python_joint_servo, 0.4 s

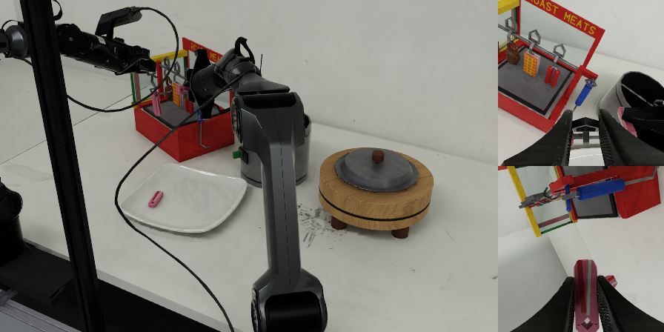R joints 39 120 -105 44 28 50, 415 144 227, 39 78 -49, -42 -32 -85, 17. L joints -10 70 -54 -12 18 -8, 380 230 279, 86 -18 -48, -2 -95 32, 21. Camera -546 -541 711, 76 42 -50, 49 -87 0
right.servo_j([0.679, 2.088, -1.837, 0.773, 0.491, 0.878])
right.gripper.move(0.017)
left.servo_j([-0.166, 1.216, -0.948, -0.210, 0.306, -0.144])
left.gripper.move(0.021)

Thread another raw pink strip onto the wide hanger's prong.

right.servo_j([0.689, 2.093, -1.840, 0.778, 0.482, 0.884])
right.gripper.move(0.000)
left.gripper.move(0.000)
